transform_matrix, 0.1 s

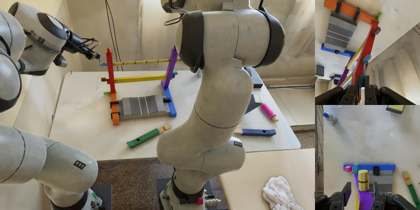R 553 -271 322, 2 0 -100, -100 -7 -2, 43. L 505 122 337, 41 -55 -72, 83 56 5, 10. Camera -317 -1 922, 66 -13 -74, -12 -99 7
right matrix: 0.071 -0.997 0.019 0.553 -0.998 -0.071 0.002 -0.271 0.000 -0.019 -1.000 0.322; gripper: 0.043
left matrix: -0.376 0.830 0.411 0.505 0.621 0.555 -0.554 0.122 -0.688 0.047 -0.724 0.337; gripper: 0.010

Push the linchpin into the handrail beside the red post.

right matrix: 0.069 -0.997 0.018 0.554 -0.998 -0.069 0.002 -0.271 -0.001 -0.018 -1.000 0.322
left matrix: -0.385 0.826 0.411 0.519 0.581 0.563 -0.588 0.110 -0.717 0.012 -0.697 0.328; gripper: 0.000
